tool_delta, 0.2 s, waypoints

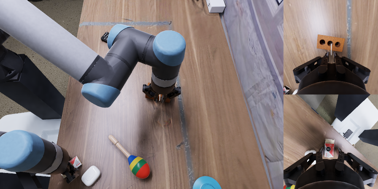R -244 647 61, 0 100 0, -66 0 75, 47. L 64 612 288, 0 100 0, 100 0 -8, 16. Camera 668, -1 90 45, 100 1 0

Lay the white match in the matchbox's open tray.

R492499500500500500499 L500500500500500500500
